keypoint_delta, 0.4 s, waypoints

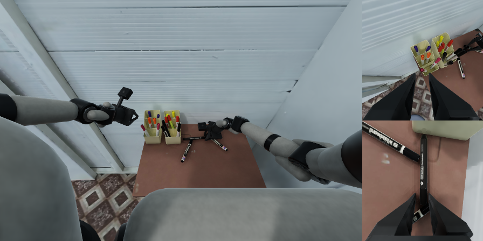R 144 647 491, -45 89 9, -9 -15 98, 29. L -220 438 456, 31 71 64, 90 0 -43, 29. Base. Camera 665, 0 72 70, 100 0 0

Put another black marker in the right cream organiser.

R498501501497495531503503474 L500500500504500498496500502 B500500500
